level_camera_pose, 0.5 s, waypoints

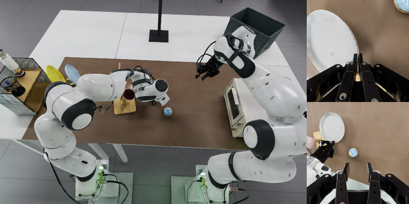R 294 738 665, -42 91 0, 91 42 0, 42. L 6 962 661, -13 91 40, 0 40 -92, 6. Camera 1040, 1 84 55, 100 -2 0
R573684416458591500591542500042 L501740415487591540500540408006

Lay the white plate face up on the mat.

R574684416458591500591542500042 L509745406493587548513549414000
